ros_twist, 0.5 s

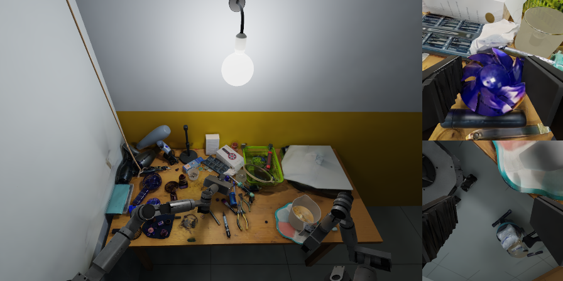R 281 -448 115, 0 1 -100, 66 -75 0, 72. L 652 -78 56, 71 -34 -61, -43 -90 0, 56. Camera -89 16 1133, 70 -1 -71, 1 -100 2

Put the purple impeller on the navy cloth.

right_twist: {linear: {x: 0.000, y: 0.000, z: 0.000}, angular: {x: 0.00, y: 0.00, z: 0.00}}
right_gripper: {position: 0.072}
left_twist: {linear: {x: -0.016, y: 0.014, z: 0.029}, angular: {x: 0.00, y: 0.00, z: 0.00}}
left_gripper: {position: 0.046}
